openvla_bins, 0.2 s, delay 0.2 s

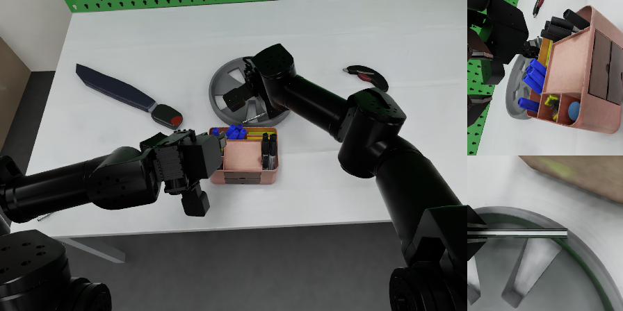R 118 -143 970, 23 37 90, -42 -80 43, 7. L -48 -42 743, 32 -38 87, -94 2 35, 37. Camera 857, -4 -46 -89

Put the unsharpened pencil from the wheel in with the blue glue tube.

119 124 103 122 103 139 0 128 128 128 128 128 128 89
